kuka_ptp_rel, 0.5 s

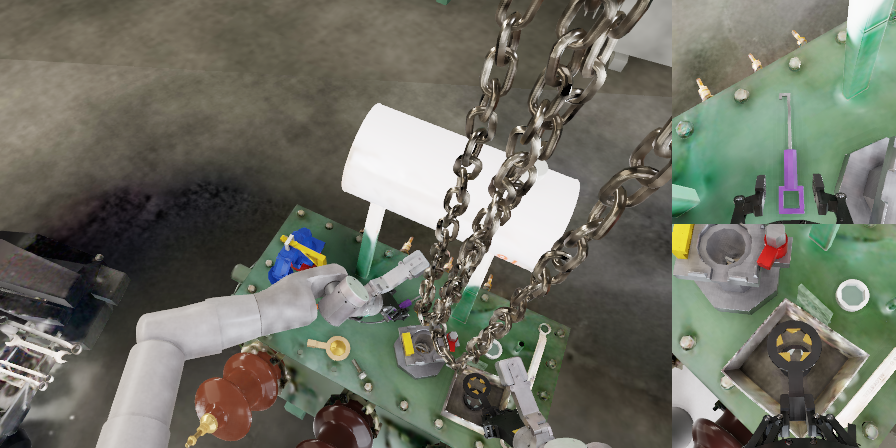R joints 59 66 -79 -108 76 47 -3, 434 -209 92, 37 33 -87, 65 -76 -1, 14. L joints -69 27 88 -72 -88 39 16, 589 52 58, 51 -32 -80, -55 -84 -1, 46. Camera 149 0 1107, 47 22 -86, 43 -90 0

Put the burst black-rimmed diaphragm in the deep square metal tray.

R: GRIP(0.0)
L: PTP_REL {A1 1.12, A2 -0.41, A3 -1.40, A4 0.43, A5 1.32, A6 0.44, A7 -0.09}
L: GRIP(45.6)
